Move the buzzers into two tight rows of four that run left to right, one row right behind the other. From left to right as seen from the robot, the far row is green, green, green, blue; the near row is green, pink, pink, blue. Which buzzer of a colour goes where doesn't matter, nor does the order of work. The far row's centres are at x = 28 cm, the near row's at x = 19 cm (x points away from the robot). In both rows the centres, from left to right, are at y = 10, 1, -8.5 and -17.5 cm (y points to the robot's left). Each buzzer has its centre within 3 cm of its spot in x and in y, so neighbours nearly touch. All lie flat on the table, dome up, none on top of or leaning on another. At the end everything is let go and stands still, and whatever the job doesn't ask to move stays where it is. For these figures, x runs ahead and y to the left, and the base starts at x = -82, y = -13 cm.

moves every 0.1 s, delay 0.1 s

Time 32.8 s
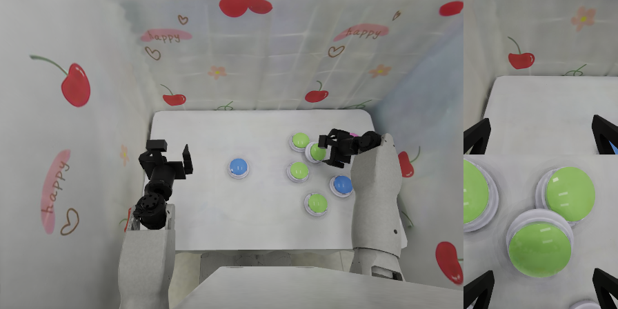C566 R589706343467589531520474595089e571647224 L454652323500539592600499501089e461638165 E500566

Re505499498
R503499500
R506499499
R505500499
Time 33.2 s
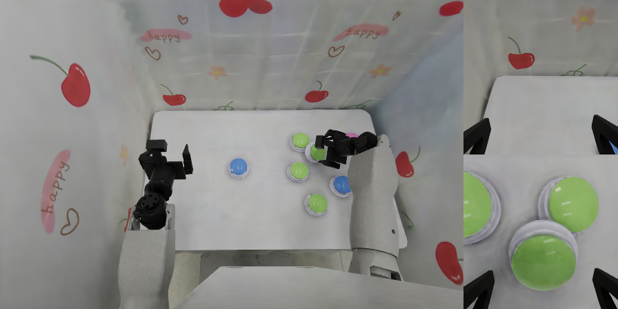C566 R586707343465588531520475595089e571648224 L454652323500539592600499501089e461638165 E500566

R503500499
R502500499
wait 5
R500507502500500501500
R499515505501500503500
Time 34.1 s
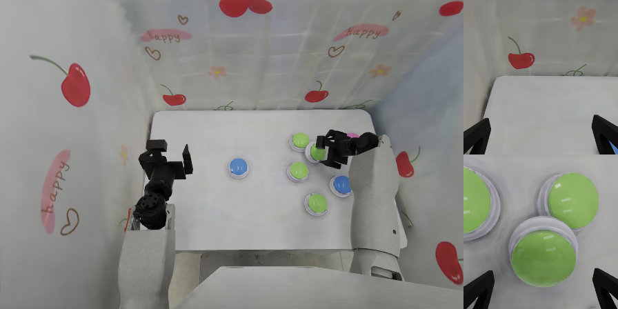C566 R587707343466589532521474594089e571647224 L454652323500539592600499501089e461638165 E500566

R498516504
R496511505
R494507507
R493507508e506498505
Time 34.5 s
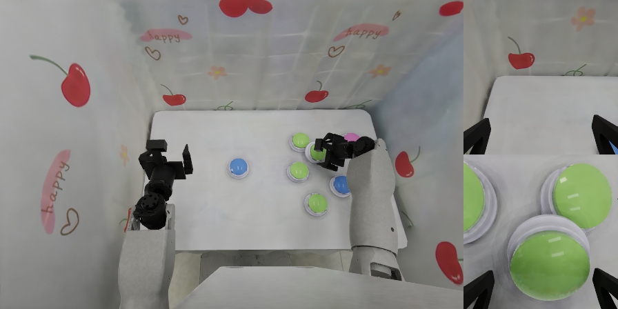C566 R587714344464588532523475594089e572647225 L454652323500539592600499501089e461638165 E500566

R494506505e508498503
R496506503
R499503503
R498501503
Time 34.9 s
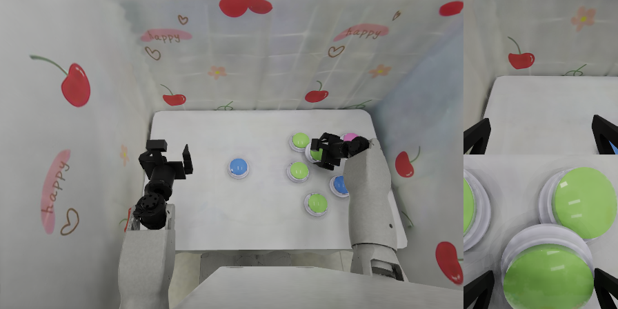C566 R585717345464588532522474594089e573647226 L454652323500539592600499501089e461638165 E500566

R498498503501499500470
R498498502500499500470
R499498501500500500480
R499498502500500500480
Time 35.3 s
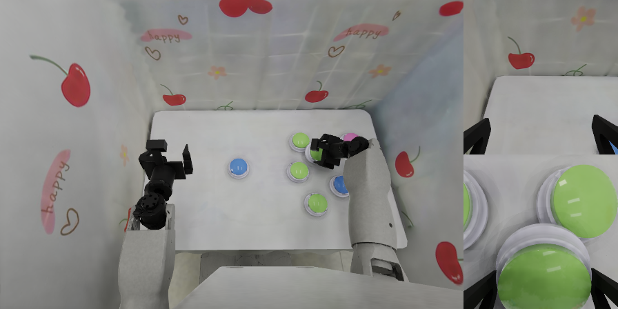C566 R585717346464587532522474594080e573647227 L454652323500539592600499501089e461638165 E500566

R499498501500499500480
R499494501497499496490
R500490500493500492490
R500484501489500488490
R500478505488500485490
R501475507488500484490
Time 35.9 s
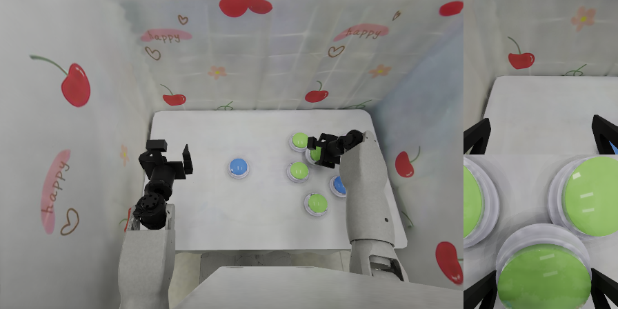C566 R585715344476595519519485597080e573647229 L454652323500539592600499501089e461638165 E500566

R501474507488500484490
R503479504489500487490
R503484504492500490490
R502491503496500495490
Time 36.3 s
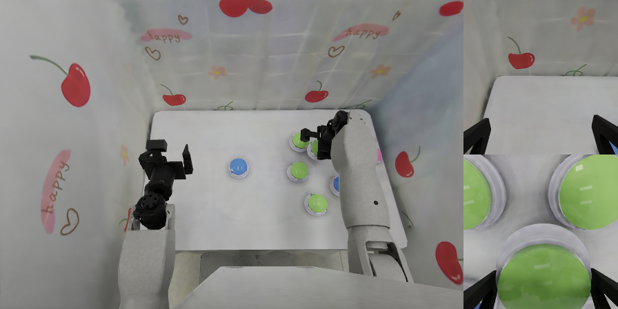C566 R585707345496600503516498599080e574645236 L454652323500539592600499501089e461638165 E500566

R503496501e507498503
Re506499500
R501500498
hold
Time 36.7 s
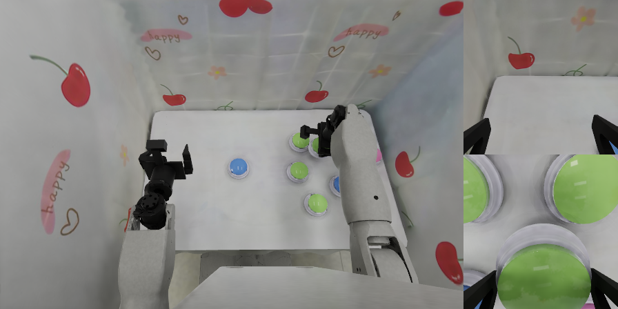C566 R585705346499600501516499599080e576644238 L454652323500539592600499501089e461638165 E500566

hold
hold
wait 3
R488499503500494500490
R475499507500488500490
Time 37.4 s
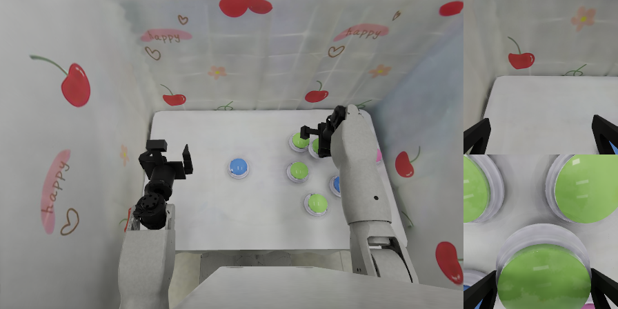C566 R585706346499600500515500599080e576644239 L454652323500539592600499501089e461638165 E500566

R459499511500481500490
R451496516501478500490
R446494519501476500490
R446495519501476501490
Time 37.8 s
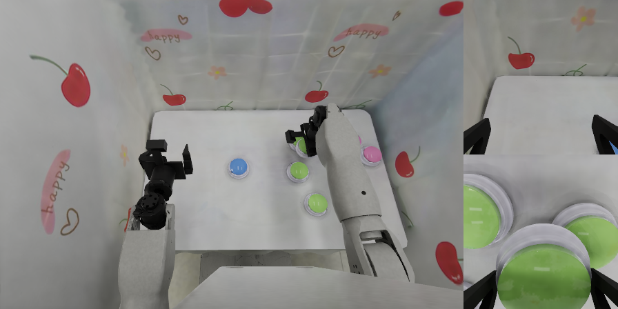C566 R570707348500600499489501599080e574644242 L454652323500539592600499501089e461638165 E500566

R448499520501476501490
R449503519501476501490
R459511514501482500490
R470518511501488500490
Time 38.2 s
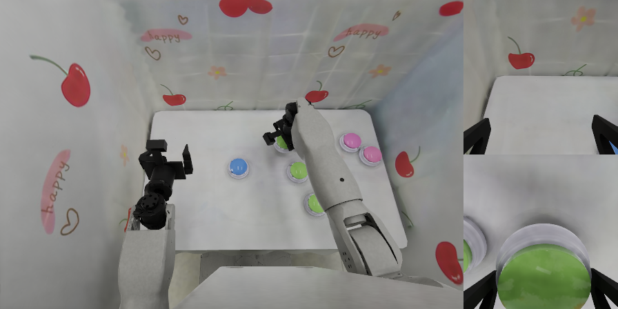C566 R550709355500600499456500590080e569641249 L454652323500539592600499501089e461638165 E500566

R486522505500494500490
R497522502e502495509
R502516501e505496507
R504509503
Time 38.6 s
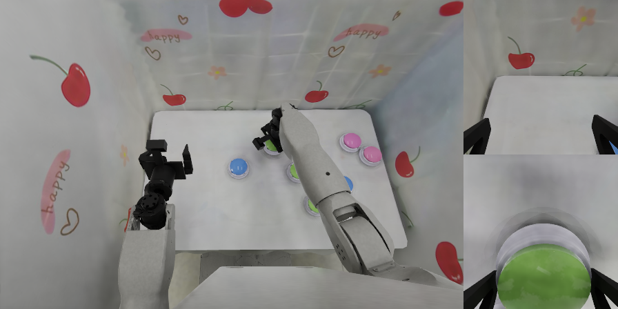C566 R542718355499600499449500586080e565639253 L454652323500539592600499501089e461638165 E500566

R502503504
R501501504
R500499503500500500514
R500499502500500500511
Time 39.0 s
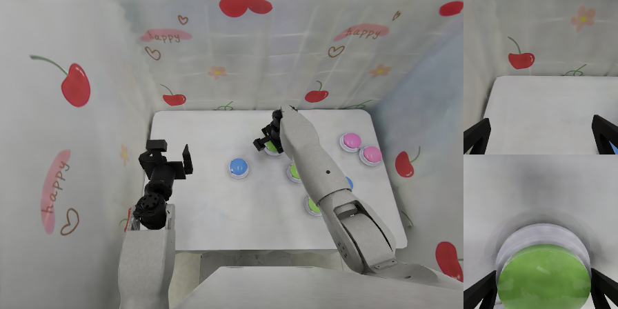C566 R543720356499600499449500586080e566639254 L454652323500539592600499501089e461638165 E500566

R499499502501500500509
hold
hold
hold
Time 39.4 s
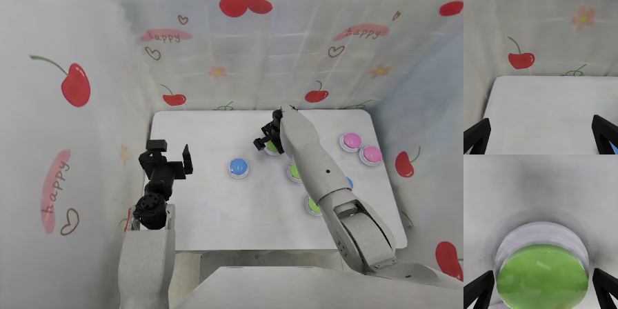C566 R543720357499600500449500586089e566639254 L454652323500539592600499501089e461638165 E500566

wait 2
R501481500
R502463500
R523460505501504501500
R547469508501508501500
R566487508500511499500
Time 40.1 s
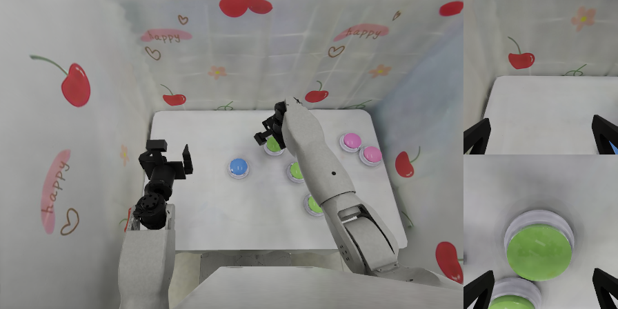C566 R546708358498600501451498587089e569640252 L454652323499539592600499501089e461638165 E500566

R570501506499511499500
R548512502499508500500
R530515502499505500500
R513509501
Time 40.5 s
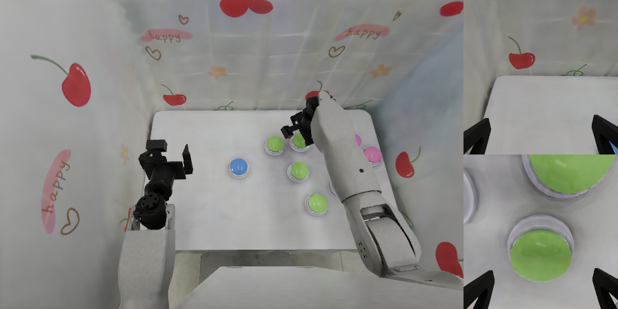C566 R571709360500600500464500593089e578639253 L454652323500539592600499501089e461638165 E500566

R501501502
R499496503
R498497502
R498498501
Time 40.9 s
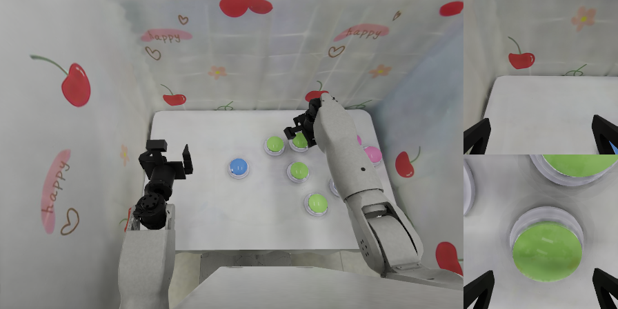C566 R573711360500600499465501594089e579639254 L454652323499539592600499501089e461638165 E500566

R498498501
R499498501
R499498501
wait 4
R500505501
R499510502
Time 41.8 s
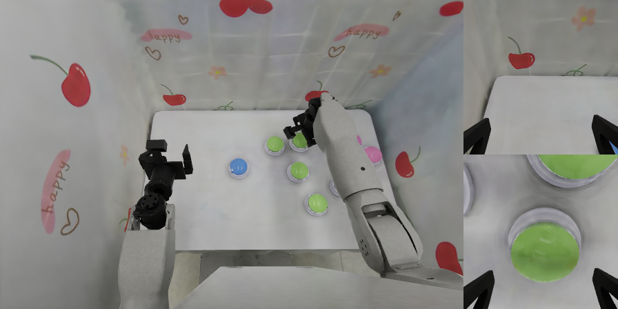C566 R572711361499600499465500594089e579638254 L454652323499539592600499501089e461638165 E500566

R499514501
R499514501
R499513500
R500512500
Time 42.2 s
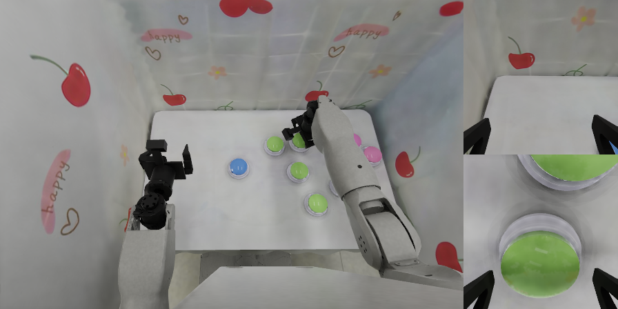C566 R572717361499600499465500594089e578638256 L454652323499539592600499501089e461638165 E500566

R501509500
R501507500
R500504500
R500503499
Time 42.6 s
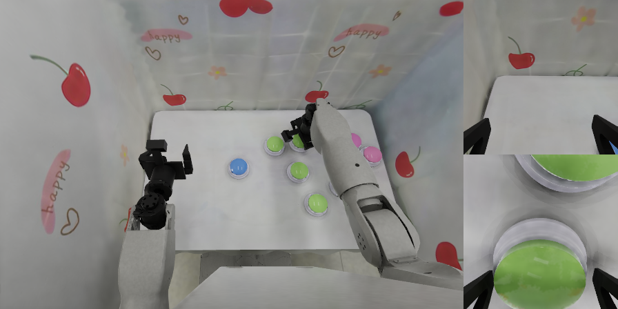C566 R572720361499600499465500594089e577637257 L454652323499539592600499501089e461638165 E500566

R500501499500500499471
R500500499500500499471
R500497499500499499481
R500494499500500499481
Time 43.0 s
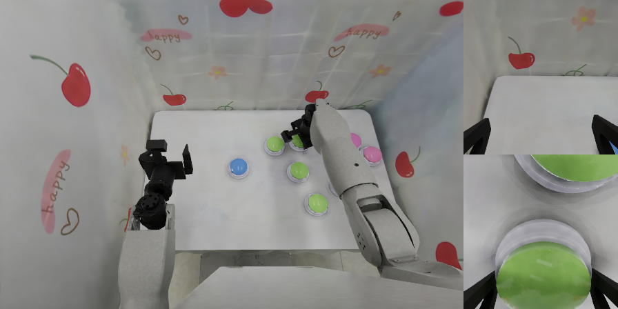C566 R572721361499600499465500594079e577637257 L454652323499539592600499501089e461638165 E500566

R500483499500500500481
R501473500
R502469500
R503469500
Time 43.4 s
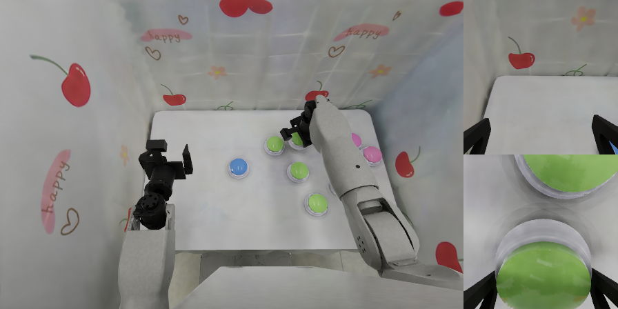C566 R570714361499600499464501593079e577638256 L454652323499539592600499501089e461638165 E500566

R503477500
R504485500
R504493499
R504498498
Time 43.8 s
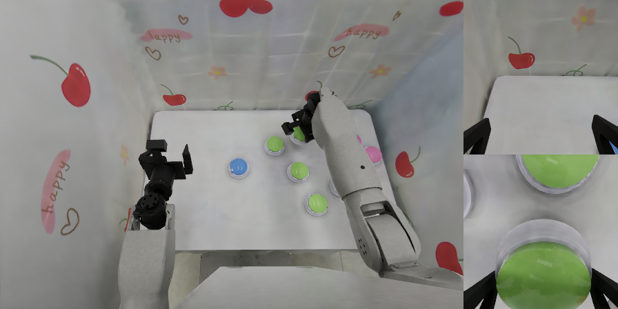C566 R569706362499600500464500593079e578638255 L454652323499539592600499501089e461638165 E500566

R504500498
R503500499
R503499499
R502498500
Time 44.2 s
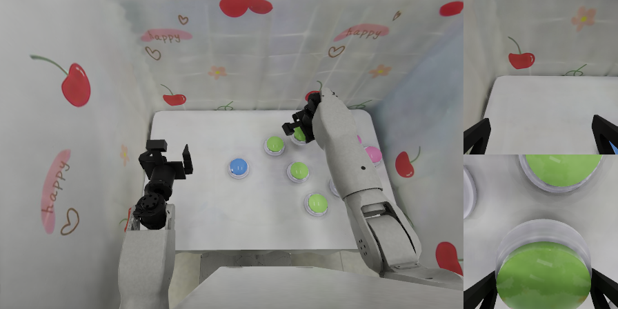C566 R570706361499600500464500593079e578638254 L454652323499539592600499501089e461638165 E500566

hold
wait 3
R484499498500497500490
R468499497500494500490
R448499496500490500490
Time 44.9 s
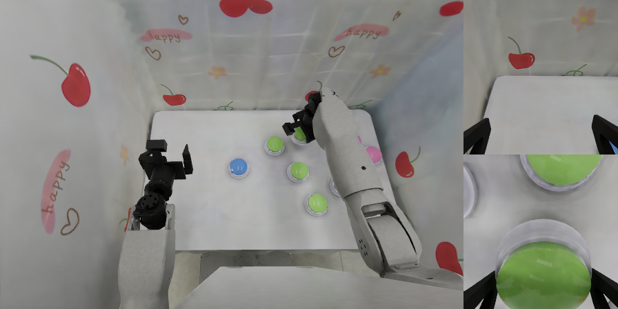C566 R569706361500600500464500593079e577639254 L454652323500539592600499501089e461638165 E500566

R431499494500487501490
R425498494500486501490
R428498495500487501490
R433500497501488501490
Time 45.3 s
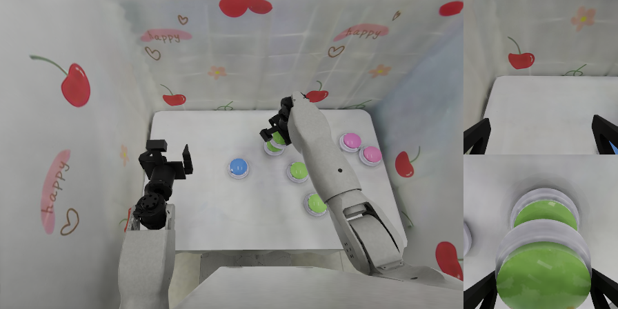C566 R545706358500600499449501586079e569639254 L454652323499539592600499501089e461638165 E500566

R434503498501488501490
R448514497500490500490
R460522498500492500490e486491513
R481524499500496500490e496492512
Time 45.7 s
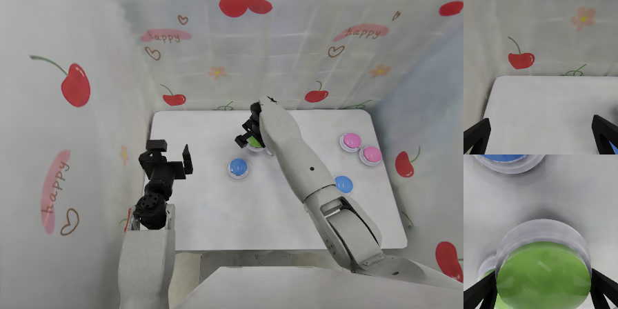C566 R522711356499600500436500577079e559637256 L454652323499539592600499501089e461638165 E500566

R498522501
R507516503
R504511503
R499505502
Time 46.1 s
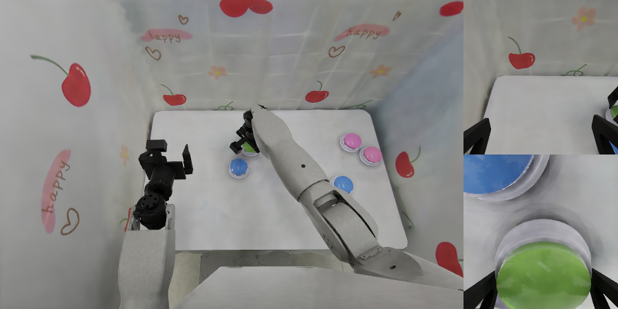C566 R519720355499600499435500576079e557636259 L454652323499539592600499501089e461638165 E500566

R499502502
R498500502501500500514e506497506
R499499502500500500512e507497506
R500499502500499500510
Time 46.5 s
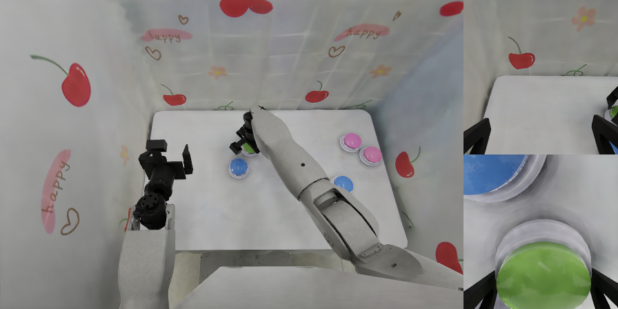C566 R518721356499600499435500576084e558635260 L454652323499539592600499501089e461638165 E500566

R503499503
R502499501
hold
hold
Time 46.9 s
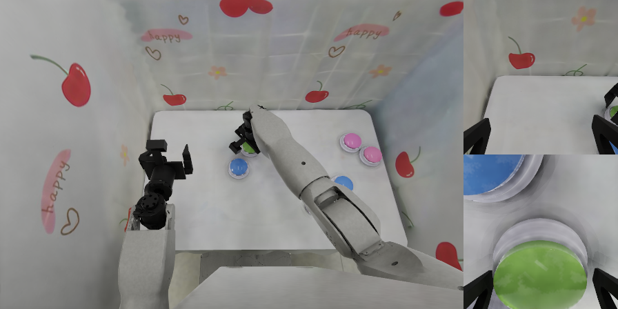C566 R518720356499600499435500576089e559635261 L454652323499539592600499501089e461638165 E500566

hold
R501481500
R501463500
R519460490501504501500
R537468477501508501500
R555489463500512499500
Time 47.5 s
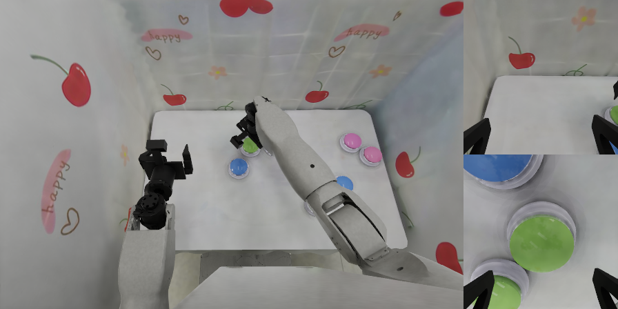C566 R521706356498600501437498577089e564638256 L454652323499539592600499501089e461638165 E500566

R563507454498512498500
R560509453498512499500
R556504456499512500500
R554503460499511500500e539504457
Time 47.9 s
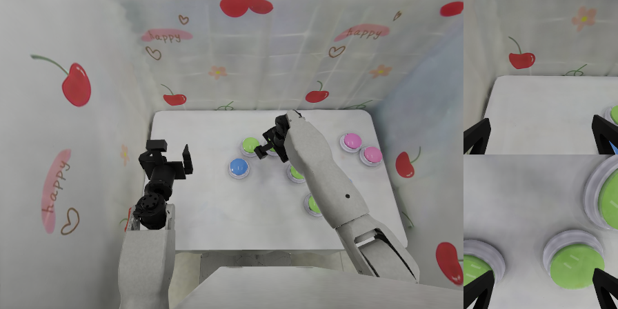C566 R542706342499600500449499586089e578644240 L454652323499539592600499501089e461638165 E500566

R553505462499511500500e538501460
R541511471499508499500
R527515479499505499500
R509511489
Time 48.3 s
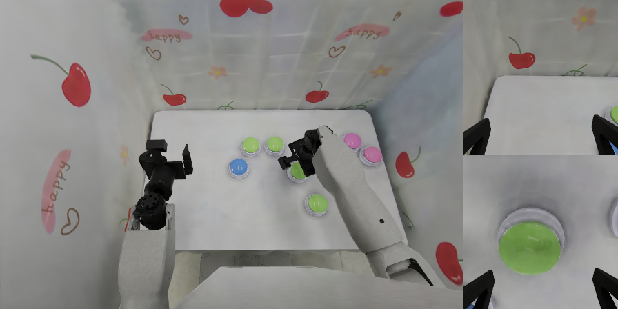C566 R566709329501600500464500593089e592645225 L454652323500539592600499501089e461638165 E500566

R497503495
R497498500
R497498500
R496498500
R497498500
R497498500
R498498500
R498499500
hold
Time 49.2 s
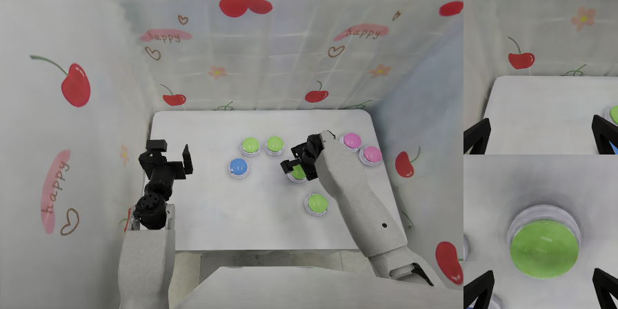C566 R567711327500600499465501594089e593645223 L454652323499539592600499501089e461638165 E500566

hold
hold
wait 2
R500504500
R499510501
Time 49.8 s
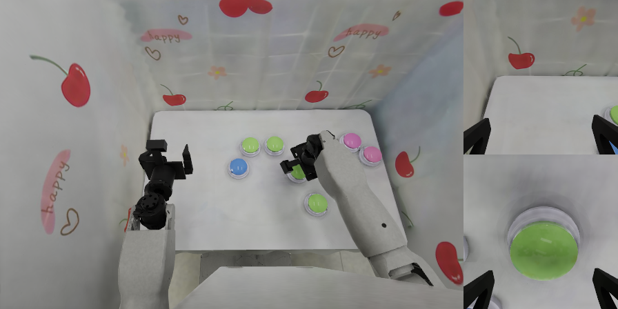C566 R566711327500600500465500594089e593645223 L454652323499539592600499501089e461638165 E500566

R499514501
R499515500
R500514500
R501512500
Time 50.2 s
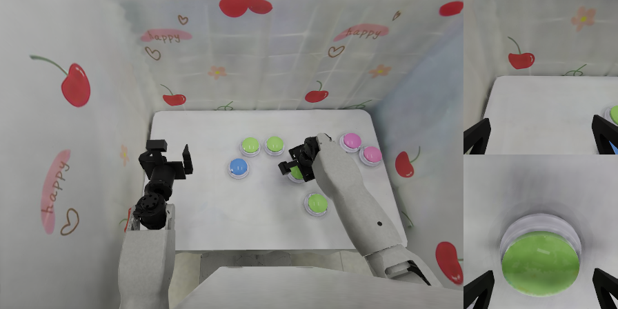C566 R566716327499600500465500594089e591645224 L454652323499539592600499501089e461638165 E500566

R500509500
R500507500
R500505500
R501503500
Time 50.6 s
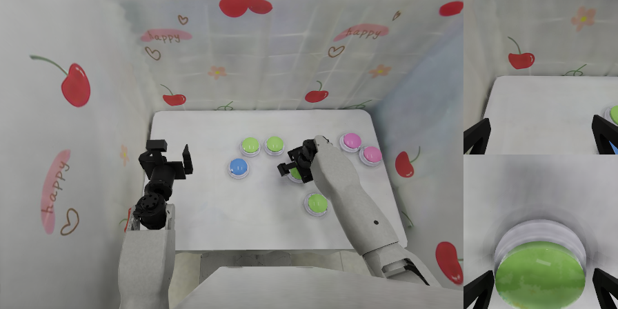C566 R565720327500600500465500594089e591645224 L454652323499539592600499501089e461638165 E500566

R501501500500500500470
R501500500500500500470
R501496500500499500481
R501493500500499500481e506498500
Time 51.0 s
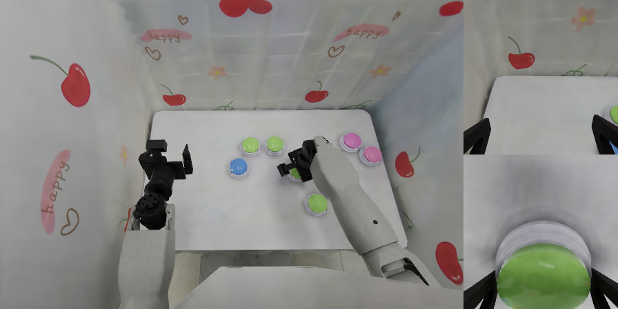C566 R566721327500600500465500594079e591645224 L454652323499539592600499501089e461638165 E500566

R501483499500500500481
R500473500
R504467502
R506467502
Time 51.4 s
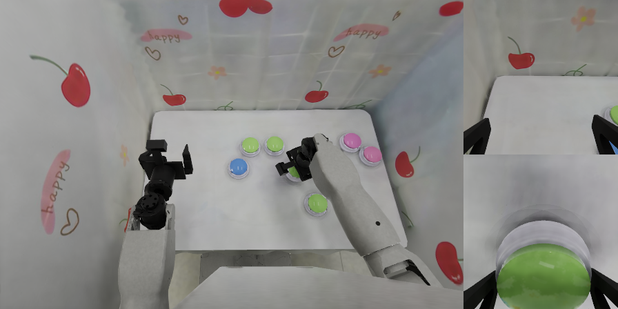C566 R563714327498600499464500593079e592645224 L454652323499539592600499501089e461638165 E500566

R505476501
R503485500
R503494498e509497500
R504498498e509497500
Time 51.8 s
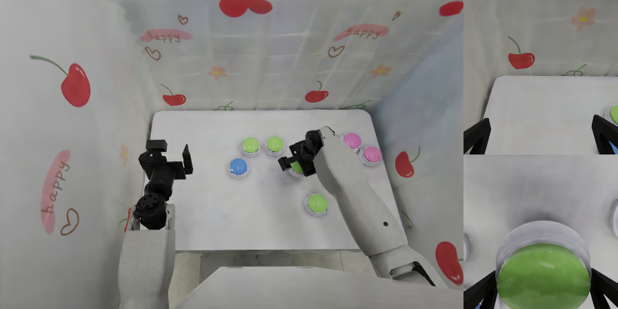C566 R563706328498600500465499594079e593645224 L454652323499539592600499501089e461638165 E500566

R506498499
R504498500
R502498501
hold
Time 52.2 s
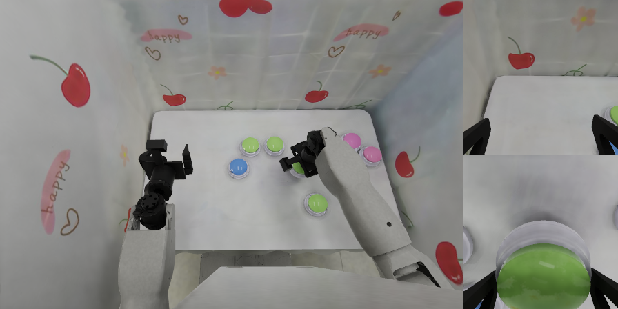C566 R565706327499600499465500594079e595644224 L454652323499539592600499501089e461638165 E500566

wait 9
R485499506500497500490
R470499512500494500490
R453497521500490500490
R439496525501488501490
R435495528501488501490
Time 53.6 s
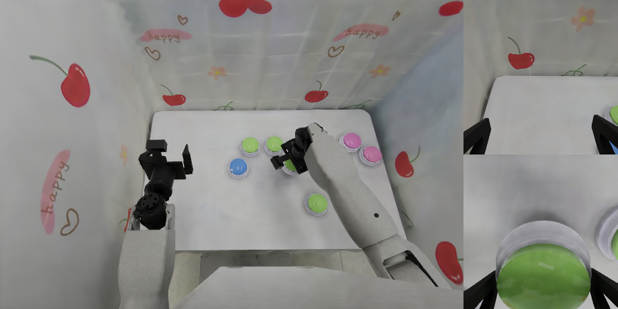C566 R554707332501600499456501590079e590644231 L454652323499539592600499501089e461638165 E500566

R436495528500488501490
R438496528500488501490
R438495528501488501490e465488539
R437495527501488501490
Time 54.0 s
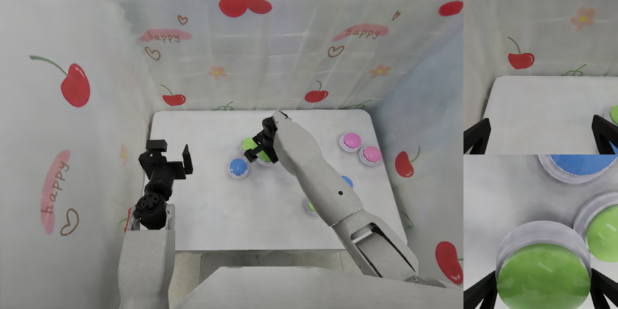C566 R530707341500600499441501581079e576642245 L454652323499539592600499501089e461638165 E500566

R437495528500488501490
R436498527500488501490
R436501528501488501490
R449511520500490501490
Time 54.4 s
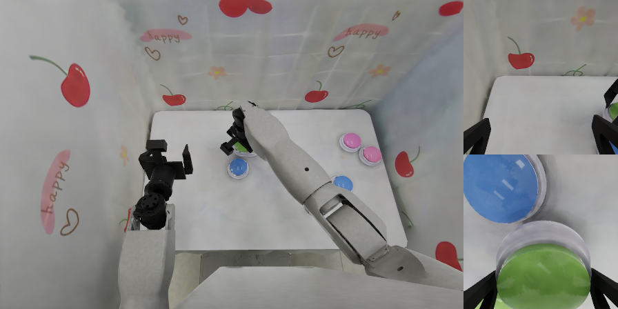C566 R507708352500600499428500570079e561636259 L454652323499539592600499501089e461638165 E500566

R462520513500493500490
R482523506500497499490
R496524499e491489512
R501519496e499493508
